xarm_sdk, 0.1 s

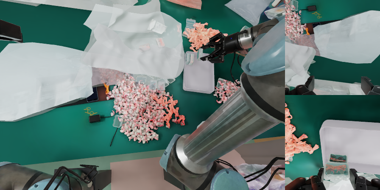R 557 -327 83, 19 61 -77, -98 17 -10, 54. L 373 313 432, 48 1 -88, -1 100 1, 88. Camera 90 11 771, 36 -5 -93, -5 -100 4
right.set_servo_cartesian([556.7, -326.7, 83.4, -172.3, 39.3, -95.0])
right.set_gripper_position(520)
left.set_servo_cartesian([372.5, 313.2, 432.3, 179.4, 28.6, -179.7])
left.set_gripper_position(850)

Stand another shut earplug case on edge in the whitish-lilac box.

right.set_servo_cartesian([555.9, -325.9, 81.6, -172.5, 39.5, -95.1])
right.set_gripper_position(129)
